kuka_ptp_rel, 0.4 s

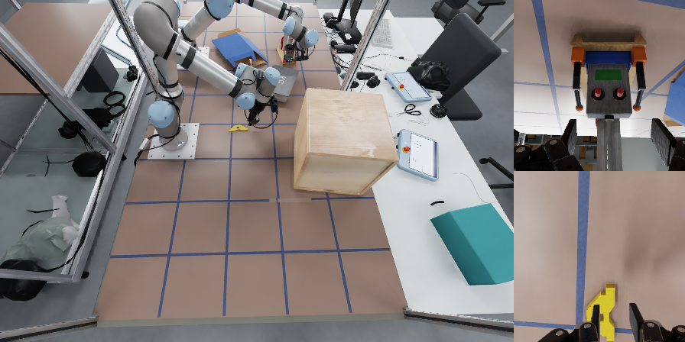R joints 86 -77 114 -108 -94 -10, 420 -291 68, -34 -4 -94, 12 -99 -1, 32. L joints -102 -140 -56 -100 134 56, 707 283 135, -16 75 -64, -98 -20 1, 73. Camera 421 -1124 993, 3 49 -87, 100 -3 2

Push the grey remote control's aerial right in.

R: GRIP(32.3)
L: PTP_REL {A1 0.00, A2 0.47, A3 0.94, A4 -1.47, A5 0.00, A6 -0.03}
L: GRIP(31.9)
